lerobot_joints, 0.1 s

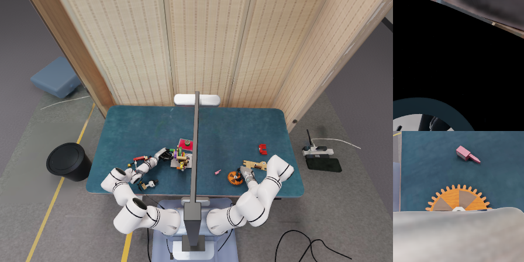R joints 48 -78 -19 -108 -29 69 -4, 304 -281 25, 3 70 -71, 95 -24 -20, 20, tips -23 97 118, -42 114 145, -35 73 84, -48 74 69, -61 80 56. L joints -47 -97 1 -51 94 46 -91, 434 121 85, 2 -97 26, 94 -7 -33, 0, tips 21 96 104, 51 105 132, 44 73 82, 57 75 69, 70 80 55. Camera -156 -2 1303, 54 -1 -84, -1 -100 1
{"right_j1.pos": 47.6, "right_j2.pos": -77.9, "right_j3.pos": -19.2, "right_j4.pos": -108.4, "right_j5.pos": -28.6, "right_j6.pos": 69.5, "right_j7.pos": -3.9, "right_grip.pos": 19, "right_thumb_x.pos": -23.1, "right_thumb_y.pos": 97.5, "right_thumb_z.pos": 118.0, "right_index_x.pos": -42.5, "right_index_y.pos": 113.6, "right_index_z.pos": 144.9, "right_middle_x.pos": -34.9, "right_middle_y.pos": 73.5, "right_middle_z.pos": 83.9, "right_ring_x.pos": -47.6, "right_ring_y.pos": 74.4, "right_ring_z.pos": 69.1, "right_little_x.pos": -61.5, "right_little_y.pos": 80.5, "right_little_z.pos": 55.8, "left_j1.pos": -46.7, "left_j2.pos": -96.7, "left_j3.pos": 1.1, "left_j4.pos": -51.0, "left_j5.pos": 93.6, "left_j6.pos": 45.6, "left_j7.pos": -91.2, "left_grip.pos": 0, "left_thumb_x.pos": 21.5, "left_thumb_y.pos": 95.9, "left_thumb_z.pos": 103.9, "left_index_x.pos": 51.0, "left_index_y.pos": 104.7, "left_index_z.pos": 131.7, "left_middle_x.pos": 44.5, "left_middle_y.pos": 73.2, "left_middle_z.pos": 82.3, "left_ring_x.pos": 57.3, "left_ring_y.pos": 75.1, "left_ring_z.pos": 68.6, "left_little_x.pos": 69.9, "left_little_y.pos": 80.4, "left_little_z.pos": 54.5}

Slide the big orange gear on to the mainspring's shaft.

{"right_j1.pos": 47.5, "right_j2.pos": -77.8, "right_j3.pos": -19.3, "right_j4.pos": -108.2, "right_j5.pos": -28.7, "right_j6.pos": 68.8, "right_j7.pos": -3.6, "right_grip.pos": 0, "right_thumb_x.pos": -23.2, "right_thumb_y.pos": 97.4, "right_thumb_z.pos": 118.1, "right_index_x.pos": -42.5, "right_index_y.pos": 113.6, "right_index_z.pos": 144.9, "right_middle_x.pos": -34.9, "right_middle_y.pos": 73.5, "right_middle_z.pos": 83.9, "right_ring_x.pos": -47.6, "right_ring_y.pos": 74.4, "right_ring_z.pos": 69.1, "right_little_x.pos": -61.5, "right_little_y.pos": 80.5, "right_little_z.pos": 55.8, "left_j1.pos": -46.7, "left_j2.pos": -96.7, "left_j3.pos": 1.1, "left_j4.pos": -51.0, "left_j5.pos": 93.6, "left_j6.pos": 45.6, "left_j7.pos": -91.2, "left_grip.pos": 0, "left_thumb_x.pos": 21.6, "left_thumb_y.pos": 95.9, "left_thumb_z.pos": 104.2, "left_index_x.pos": 50.9, "left_index_y.pos": 104.1, "left_index_z.pos": 131.5, "left_middle_x.pos": 44.4, "left_middle_y.pos": 73.2, "left_middle_z.pos": 82.3, "left_ring_x.pos": 57.3, "left_ring_y.pos": 75.1, "left_ring_z.pos": 68.5, "left_little_x.pos": 69.9, "left_little_y.pos": 80.4, "left_little_z.pos": 54.5}
